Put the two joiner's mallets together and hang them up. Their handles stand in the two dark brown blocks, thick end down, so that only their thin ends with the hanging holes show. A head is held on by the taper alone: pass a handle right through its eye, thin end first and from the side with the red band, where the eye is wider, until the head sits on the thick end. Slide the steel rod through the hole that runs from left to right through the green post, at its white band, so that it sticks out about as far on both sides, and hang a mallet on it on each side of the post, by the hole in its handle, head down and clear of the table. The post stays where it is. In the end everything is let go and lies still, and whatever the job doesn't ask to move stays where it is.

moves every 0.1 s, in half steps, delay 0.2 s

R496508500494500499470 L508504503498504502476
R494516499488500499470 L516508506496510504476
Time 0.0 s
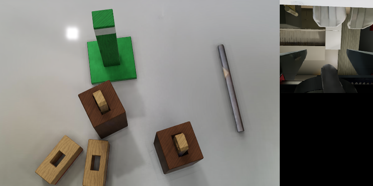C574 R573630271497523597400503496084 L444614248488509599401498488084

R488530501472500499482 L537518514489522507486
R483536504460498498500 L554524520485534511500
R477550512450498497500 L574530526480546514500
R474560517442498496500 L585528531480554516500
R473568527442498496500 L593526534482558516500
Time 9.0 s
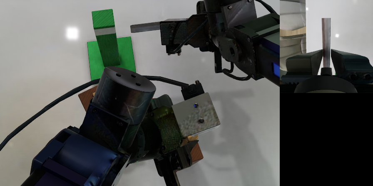C574 R531655334493579561513561422016 L520630273567571521469501595030

R478480514507498507490 L464464514508502485490
R482480516507498507490 L437468528515502473490
R482480516507498507490 L422470532518506466490
R482482516507498507490 L416480538520506462490
R482482514507498507490 L418492536520508460490
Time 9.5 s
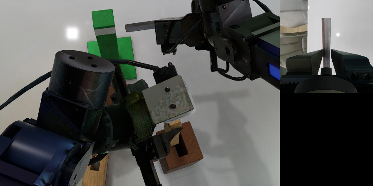C574 R530654334493579561513562422016 L509625278575561526467500594030

R485486513507500507490 L423520522514508463490
R489490507504500504490 L426536515511506467490
R493494505 L438546502509504471490
L446548495509504473490
L465532490508504479490
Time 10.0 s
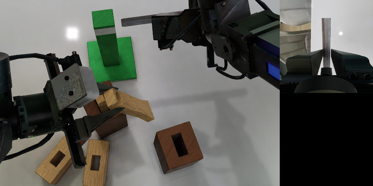C574 R528652336491576564512564425016 L489632285588538530467502594030

L479516490508504485490
L495498493507506491490
L499494494505504494490
L503492494503504494490
L502492496
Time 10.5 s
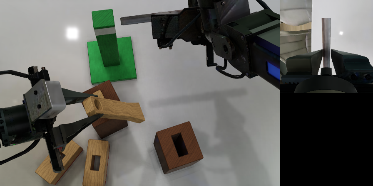C574 R528652336490577564512564424016 L484638284591529531468502595030

L503494494
L501494494
L500496496
hold
hold
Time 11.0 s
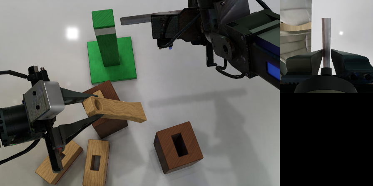C574 R528652336490577564512564424016 L484637283592527530469501595030

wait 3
R498500498
R496498498
R492498497
R490498497
R490498499
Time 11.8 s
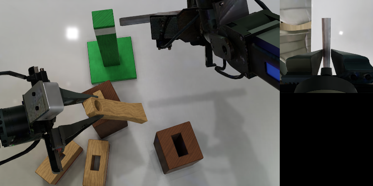C574 R527652336490577563512564424016 L484637283592527529469502595030

R492500499
R494500499
R492500499
R490500499
R484500498
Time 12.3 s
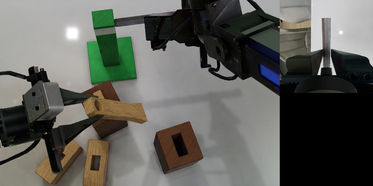C574 R525652335491577563512564424016 L484637283592527529469501595030

R488498497
R494500497
hold
hold
R486500497
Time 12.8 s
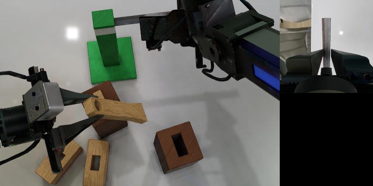C574 R523652335491577564512564424016 L484637283592527529469501595030

R472500495
R450500493
R435500491
R429500489
R433500489
R435500489
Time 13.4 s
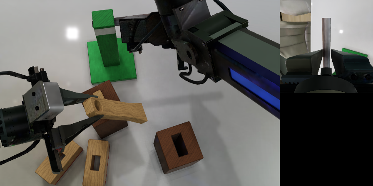C574 R511652334490577564513564425016 L484637283592527529469501595030

R435500489
R445500490
R457500492
R470500495
R476500498
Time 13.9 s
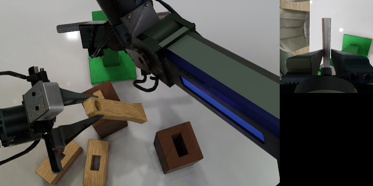C574 R496652331490577563513564424016 L484637283592527529469501595030

R488500499500502500521
R498498500502502500521
R504500500502500498516
R508506497
R511510493497500494500
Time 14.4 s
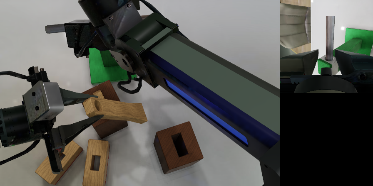C574 R491651332488575565511566426035 L484637283592527529469501595030

R511512493497500494500
R511510493497500494500
R509500487
R508490481
R505476474496498502527
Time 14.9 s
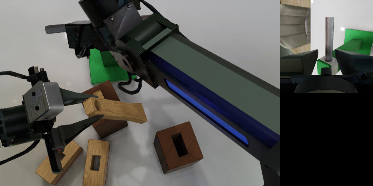C574 R493652330490576564512565425035 L484637283592527529469501595030

R505470472495498506527
R517482474484492515515 L504502504
R526494477476484524500 L507502507502500496490
R543502474462476534500 L518506516505500492490
R549502469455470544500 L526508525505500488490
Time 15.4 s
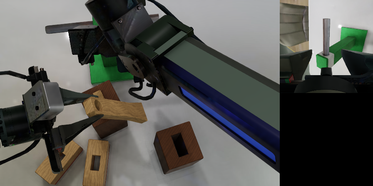C574 R496647325481580557511560420061 L484637284592526530469501595030

R544506458449466549500 L535508536506500484490
R543510450449464551500 L538508540508500481490
R538518438449464551500 L536504540508500481490
R537522433451464551500 L532500539510498483490
R532532427450466553500 L523496530509498489490
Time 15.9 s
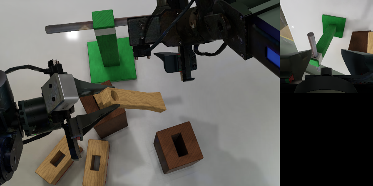C574 R509647318442579519513532406061 L492641290595513530470502595030

R528536426450468555500 L514496522505498492490
R519526436459472550500 L504496517502496496490
R514520441463476547500 L501498512
R506510458474482534500 L501500510
R503506470481490524500 L501500510
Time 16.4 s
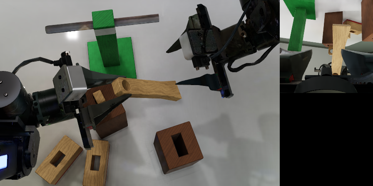C574 R515655304417552480527507404061 L495640293595506529471501596030

R500498484491496513500 L501500508
R499496492495498508500 L501500508
R500496496 L499500508
R500498496 L499500506
R500500496494502501500
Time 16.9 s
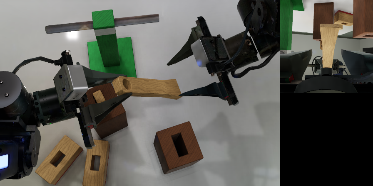C574 R516655301414543473532504405061 L496640294595506530470500595030

R500500496494502501500
hold
hold
hold
hold
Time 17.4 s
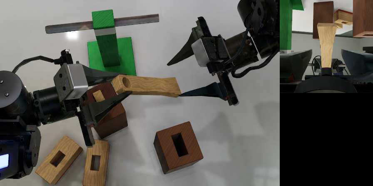C574 R516655301413542473531503405061 L496640294595506531469500595030

hold
R492504497
R484508494
R469514491500498500500
R457518488
R461514490
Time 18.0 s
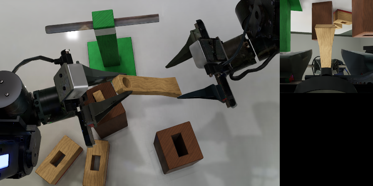C574 R514657299413542472531501405061 L496640295595506531469500595030

R470510495
R486502503502502500460
R491498505502500500460
R495494506504500502460
R496494504504500502470
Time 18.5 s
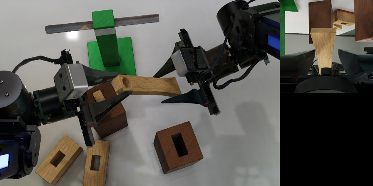C574 R508660297414542471531500405031 L496640294595506530470501595030

R496494502502500502470
R498494502502500500470
R498494502 L500502502500498500537
R498496502 L498502502500498500537
R498496502 L500502500500500500530
